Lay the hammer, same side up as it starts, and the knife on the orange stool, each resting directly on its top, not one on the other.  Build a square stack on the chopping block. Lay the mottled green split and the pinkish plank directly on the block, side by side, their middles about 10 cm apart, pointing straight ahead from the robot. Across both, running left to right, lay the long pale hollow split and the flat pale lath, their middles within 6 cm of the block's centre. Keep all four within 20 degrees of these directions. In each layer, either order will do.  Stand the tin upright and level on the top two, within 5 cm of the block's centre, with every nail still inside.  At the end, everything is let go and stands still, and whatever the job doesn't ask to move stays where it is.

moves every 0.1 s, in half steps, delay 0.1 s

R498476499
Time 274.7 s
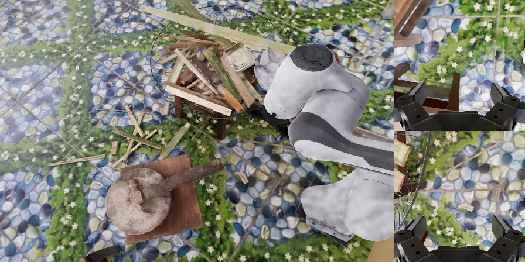C567 R551668321501600500580500440085e646584250 L470669208501600497580498440085e562584137

R496450498
R487438491500488500500
R480436483498476499500
R467448472498460499500
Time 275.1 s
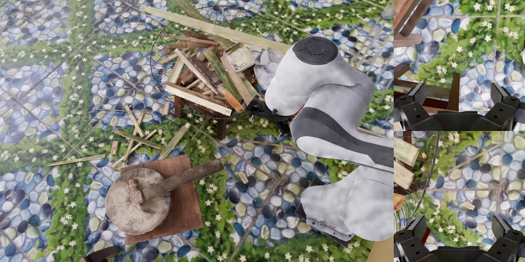C567 R549662321500600501581501441085e646584250 L470669208501600497580498440085e562584137

R458460468499452497500
R451468464497446496500
R447474464498444495500
R439478465496444494500
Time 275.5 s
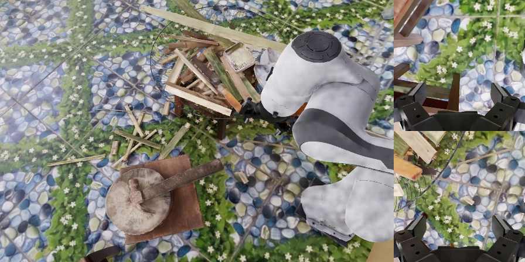C567 R543655317498600502592503461085e647583253 L470669208501600497580498440085e562584137

R435482465496444494500
R437488466496444494500
R439492469496444494500
R444496469496444494500
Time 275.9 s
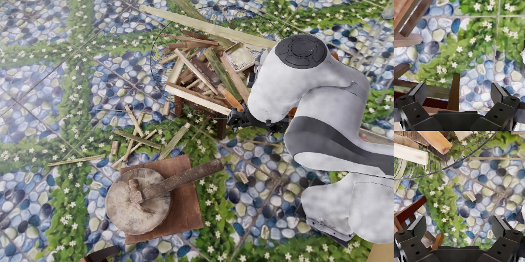C567 R535652312498600502599503488085e644581258 L470669208501600497580498440085e562584137

R443498471496444494500
R441500470496444494500
R439502469498444495500
R435502469498444495467
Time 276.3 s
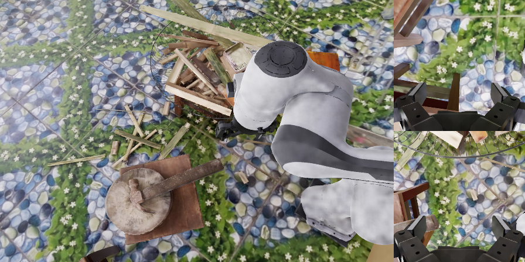C567 R527651307498600501599501515085e640579262 L470669208501600497580498440085e562584137

R433504468497444496467
R430504469497444496470
R430506471499444497479
R427506472499444497488
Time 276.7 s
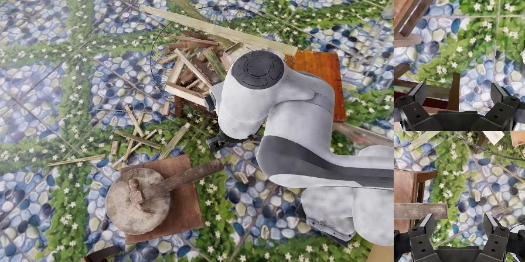C567 R519651302499600501591500542060e634577266 L470669208501600497580498440085e562584137

R427508472498444499500
R427506472498442499500
R425506471498442499500
R426506469499444497500
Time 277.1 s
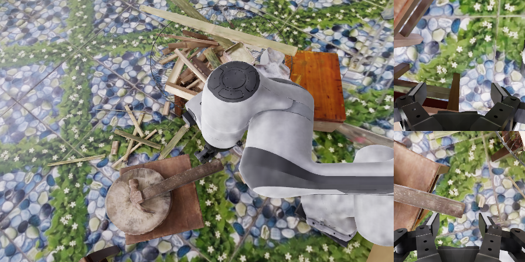C567 R510651297499600501576500565052e627576269 L470669208501600497580498440085e562584137

R426508469499444497500
R426508469499444497500
R423508470498444499500
R423508470498444499500
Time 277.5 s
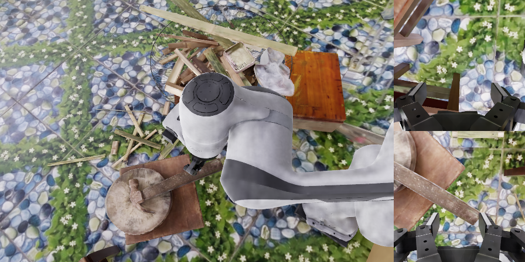C567 R502651292500600501558500582052e621575270 L470669208501600497580498440085e562584137

R423508470498444499500
R424508468498444499500
R423508465498442499500
R423508465498442499500
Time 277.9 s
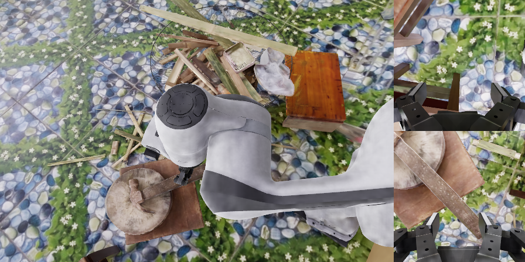C567 R492652287499600501530499595052e612575272 L470669208501600497580498440085e562584137

R423508465498444499500
R423508465499444497500
R423508465497444496500
R441508475497460496500
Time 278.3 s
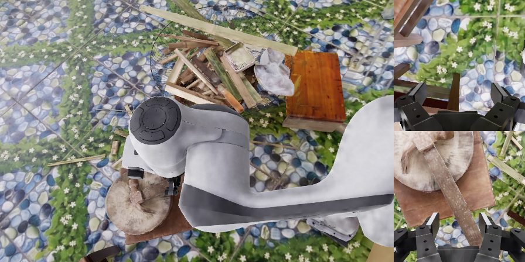C567 R483652282499600501502499600052e604576272 L470669208501600497580498440085e562584137

R447508475497464496500
R455506479497466496500
R457504478497466496500
R469504482498474495500
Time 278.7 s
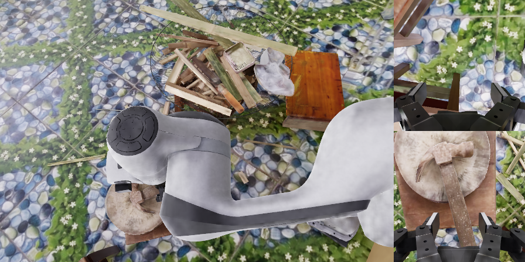C567 R476652279498600501484499599052e597578272 L470669208501600497580498440085e562584137

R473506482498476495500
R477506484498480495500
R476506486498480495500
R476506486498480495500
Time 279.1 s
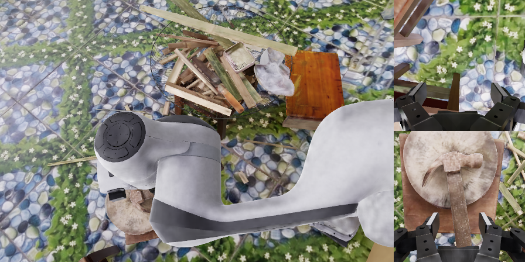C567 R472652277498600501473499596052e594579272 L470669208501600497580498440085e562584137

R478506486498480495500
R478506486498482495500
R481506488498486495500
R487506491498490495500
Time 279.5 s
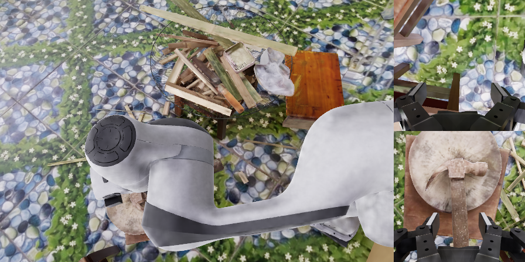C567 R470652276499600501465499594052e591579272 L470669208501600497580498440085e562584137

R492506494497494496500
R496506495497496496500
R496504495
R496504495
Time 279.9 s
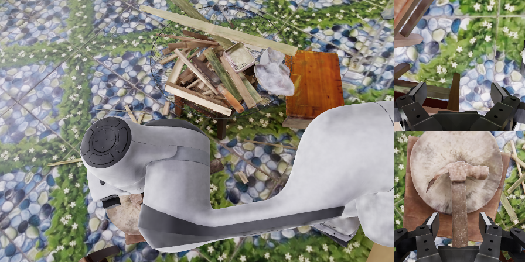C567 R469652275499600501463499593052e590580272 L470669208501600497580498440085e562584137

R496504495
R497504496
R497504496
hold
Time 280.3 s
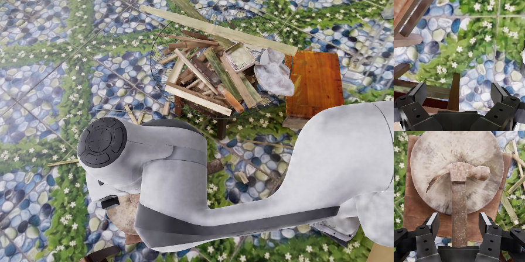C567 R468653275500600500462500592052e589580272 L470669208501600497580498440085e562584137

hold
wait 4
R496522498
R491546495
R485568495
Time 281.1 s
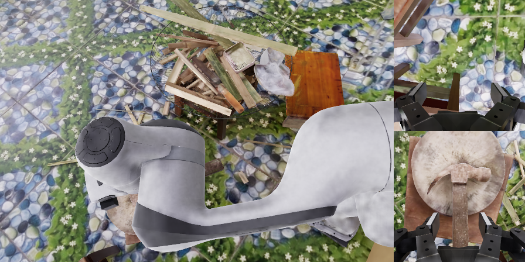C567 R468653275500600499462501592052e588580272 L470669208501600497580498440085e562584137

R483578494
R483576494
R488554496503500504500
R493542496
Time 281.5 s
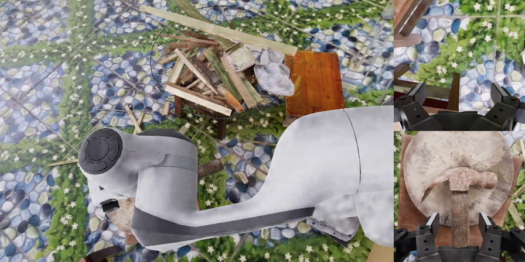C567 R466663274502600499461502592052e584582272 L470669208501600497580498440085e562584137

R496532498
R498530499
R500530500
R500530500
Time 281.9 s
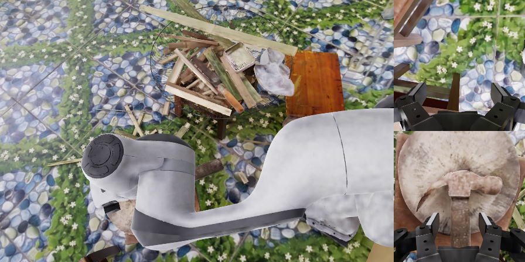C567 R465667274502600499461502592052e583583273 L470669208501600497580498440085e562584137

R499530502
R499530502
R499530502
R499524502
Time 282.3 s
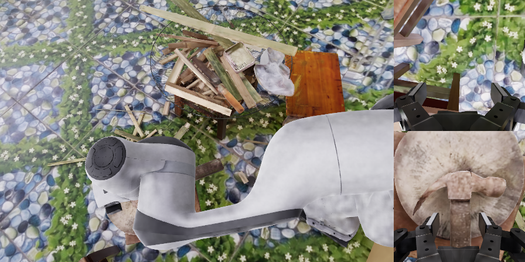C567 R465670274502600499461502592052e582583273 L470669208501600497580498440085e562584137

R499518502
R499512502
R499510502
R502508501
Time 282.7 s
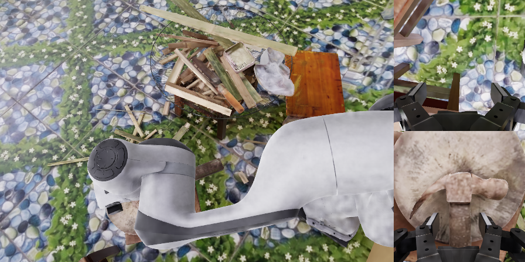C567 R465672274502600499461502592052e582583273 L470669208501600497580498440085e562584137

R504504502
R505500503
R504496505
R505494503
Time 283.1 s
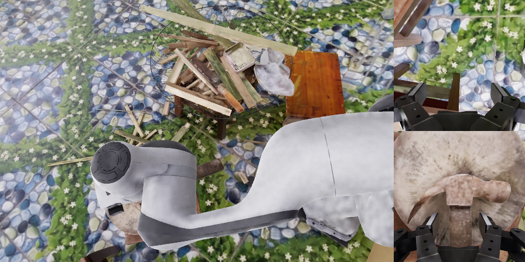C567 R465674273501600499461501592052e582583273 L470669208501600497580498440085e562584137

R505492503
R504494502
R504496502
hold
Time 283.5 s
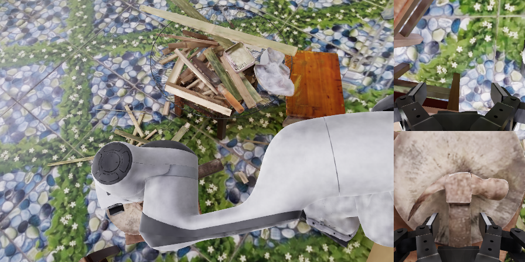C567 R465673274500600500462500592052e582583272 L470669208501600497580498440085e562584137

hold
hold
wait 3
R498500499498500499460
R498500499498500499460
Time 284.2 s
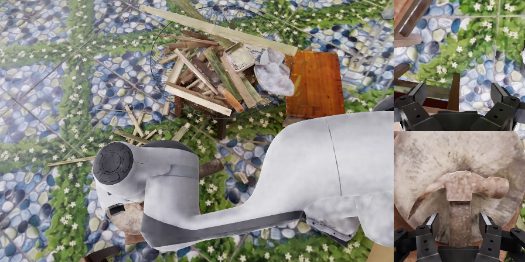C567 R465673274500600500462500592050e583583272 L470669208501600497580498440085e562584137

R498500499498500499460
R498500499498500499460
R498500499498500499469
R498500499498500499472
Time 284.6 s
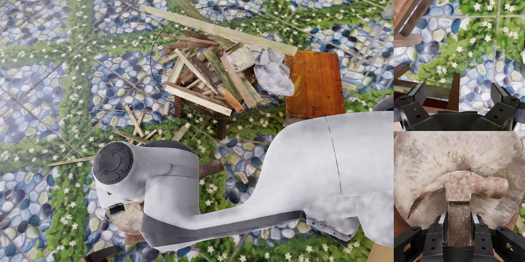C567 R465673274500600500462500592028e583583272 L470669208501600497580498440085e562584137

R498498499498500499472
R498496499498500499472
R498486499
R498476499
R499456502
R500438504
R498412513499502502490
R497392519498506504490
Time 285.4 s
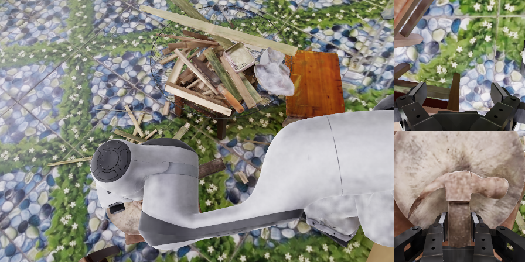C567 R466671275502600500462500593028e583582273 L470669208501600497580498440085e562584137

R498380530500512504490
R498376539500516504490
R499388538498518504490
R498400535498516504490
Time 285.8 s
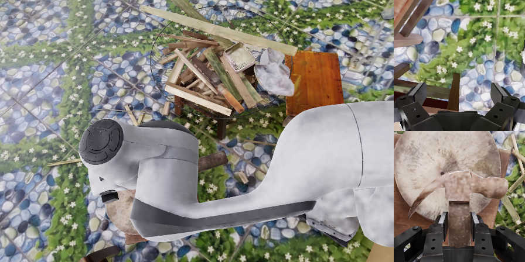C567 R466660279502600501466500594028e585582273 L470669208501600497580498440085e562584137

R497428519498512504490
R495450506498508504490
R496466495
R496472491
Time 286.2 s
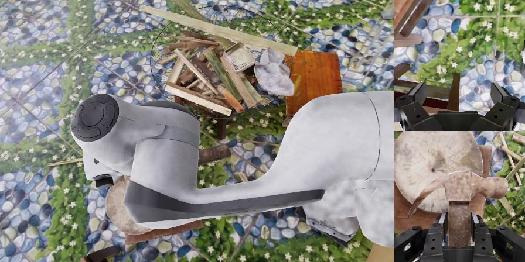C567 R467651284502600501472500596028e586581274 L470669208501600497580498440085e562584137

R496472491
R495472493
R496474491
R497480492
